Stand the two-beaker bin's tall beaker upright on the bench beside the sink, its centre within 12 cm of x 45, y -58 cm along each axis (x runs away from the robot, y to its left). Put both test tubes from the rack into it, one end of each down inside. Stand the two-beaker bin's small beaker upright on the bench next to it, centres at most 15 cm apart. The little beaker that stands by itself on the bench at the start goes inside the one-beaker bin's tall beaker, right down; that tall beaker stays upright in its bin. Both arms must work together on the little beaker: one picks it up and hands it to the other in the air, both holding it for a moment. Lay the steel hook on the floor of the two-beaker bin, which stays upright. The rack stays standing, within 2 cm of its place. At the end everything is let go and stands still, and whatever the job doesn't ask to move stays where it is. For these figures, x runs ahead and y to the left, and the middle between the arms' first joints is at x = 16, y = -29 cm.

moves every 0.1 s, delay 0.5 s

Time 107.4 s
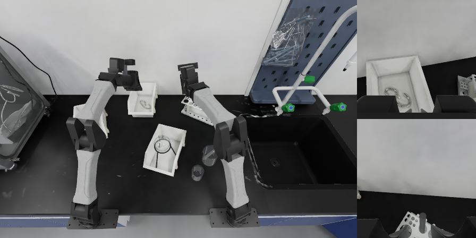C551 R512656428505548588599486502036 L443660432537560571593477470014

R505509506
R505509506
R505509506
R504509506
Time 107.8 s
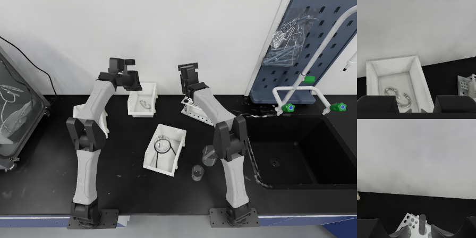C551 R512656429505547588599486501036 L443660432537560571593477470014

R505509506
R505509506
R505509506
R505509506
R505509506
R504508505
R502504504
R498498502
R496495501
R496495501
R496495501
R496495501
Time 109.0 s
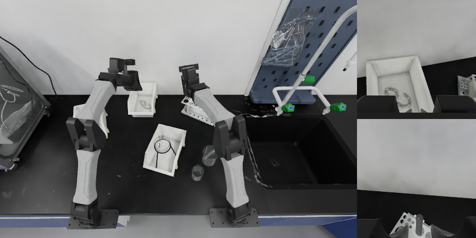C551 R515660430507549587599483501036 L443660432537560571593477470014

R496495501
R497495501
R497495501
R498495501
R498496500
R498496500
R500502505502500501500
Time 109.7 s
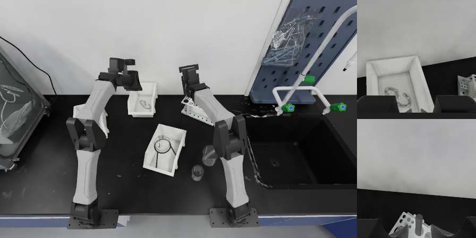C551 R514660430506549587599483502036 L443660432537560571593477470014

R501508509503500501500
R502509509503500501500
R503516508
R504521506
R504523506
R504522504
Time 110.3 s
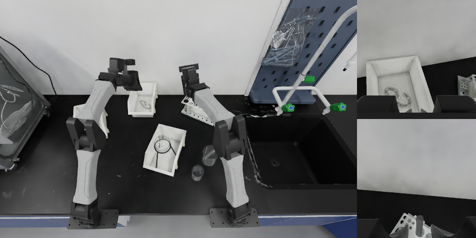C551 R514659431505547588599484502036 L443660432537560571593477470014

R504521503
R504518502
R504518503
R504519502
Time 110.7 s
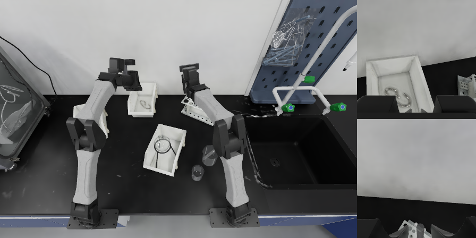C551 R514660435505544590599485502036 L443660432537560571593477470014

R503517501
R503515499
R503513498
R503511498
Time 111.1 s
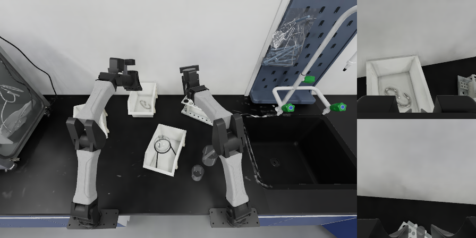C551 R515663436505544590599485502036 L443660432537560571593477470014

R503511498
R503512497
R503511497
R503512497
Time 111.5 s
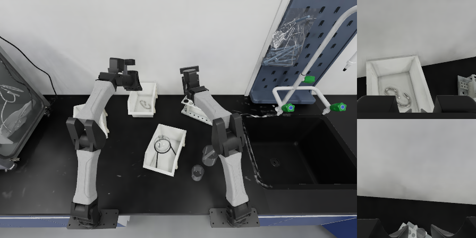C551 R515665437505544590599485502036 L443660432537560571593477470014

R503512497
R503512497
R503512497
R503512497
R503512497
R503511497
R502508498
R502503499
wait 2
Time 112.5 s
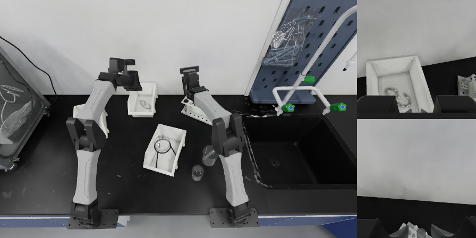C551 R515665437505545589599485502036 L443660432537560571593477470014

R501501500500500500464
R500501500500500500464
R500501500500500500478
R500500500500500500488
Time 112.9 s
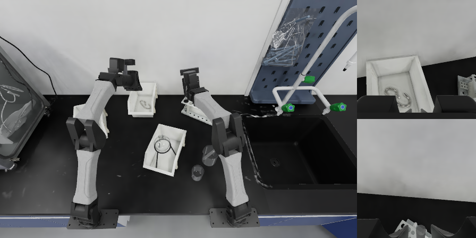C551 R515667436505546589599485502036 L443660432537560571593477470014

R500500500500500500488
R501500500500500500488
R500491500502501501490
R500482500504501502490
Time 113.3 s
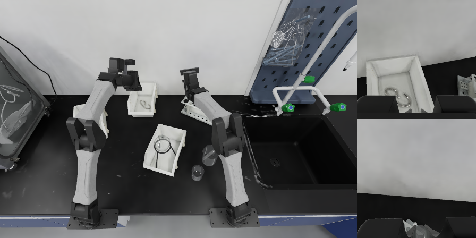C551 R515667436505546589599485502012 L443660432537560571593477470014

R500474499505501503490
R500465499507501504490
R500456498508501505490
R501448497510501505490
R501440495511501506490
R501431494513501507490
R502426492514501508490
R502426491514502508490
R503429491513502508490
R503434490512502508490
R503436489512502508490
R504435488512502508490
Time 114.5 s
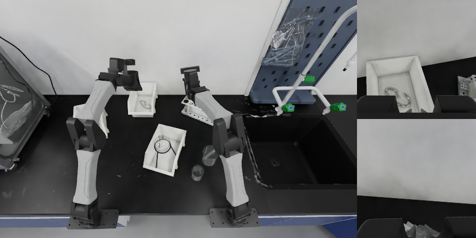C551 R515661436504543590599486502012 L443660432537560571593477470014

R504433485512502508490
R505433482512502508490
R506439470511502507490
R508447458509502506490
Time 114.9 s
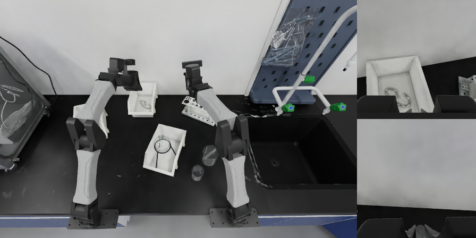C551 R515651435503537593599489501012 L443660432537560571593477470014

R507455454507501505490
R505460453506501505490
R504466453506501504490
R502472451505501504490
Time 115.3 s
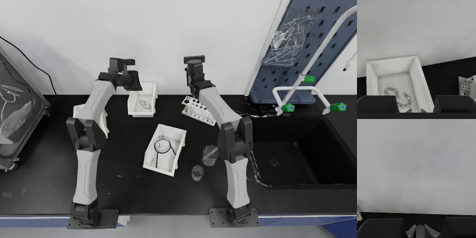C551 R516641432502531595600493500012 L443660432537560571593477470014

R502477450504501503490
R504478450504502503490
R505479451503503503490
R506481451503503502490
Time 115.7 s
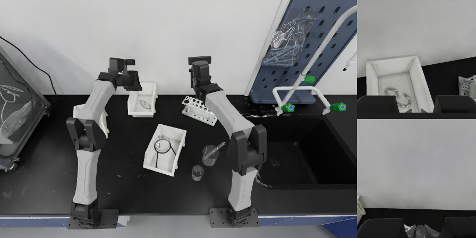C551 R520636419502531595600493500012 L443660432537560571593477470014

R507484449502503502490
R509490448500503501490
R510493448499503500490
R510496447498504500490
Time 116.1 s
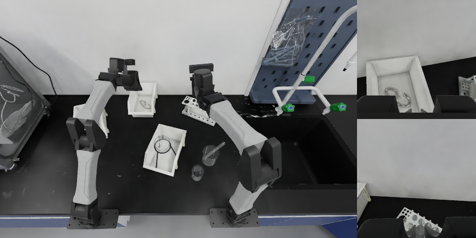C551 R520637404500533594600492503012 L443660432537560571593477470014

R511500447497504499490
R511502447496504499490
R513503447496504499490
R514504447496504499490
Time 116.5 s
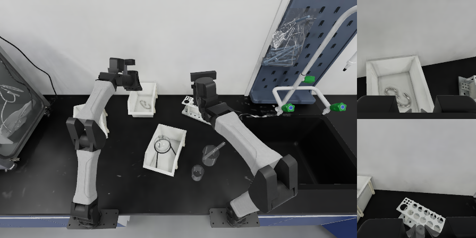C551 R521635391499532595600492504012 L443660432537560571593477470014

R514506447496504499490
R514506451496504499490
R514506456496504498490
R514505463497505498490
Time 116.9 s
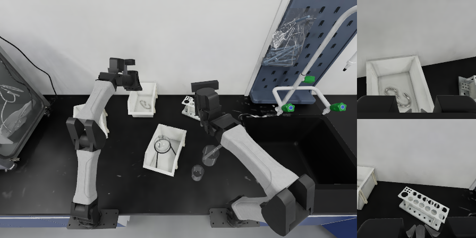C551 R521637377499535594599490505012 L443660432537560571593477470014

R514504472497505499490
R513504475498505499490
R513502477498505500490
R511502477499504500490
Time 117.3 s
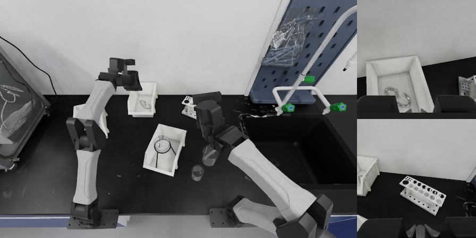C551 R522639363499537593599488506012 L443660432537560571593477470014

R512500480499504500490
R512500481499504500490
R511500482499504500490
R510500482499503500490
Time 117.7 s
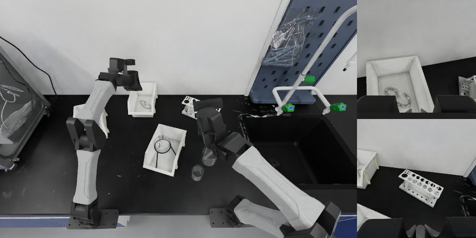C551 R523641358500540592599487506012 L443660432537560571593477470014

R510500483500503500490
R510499486500503500490
R510498488500504500490
R510497490500504501490
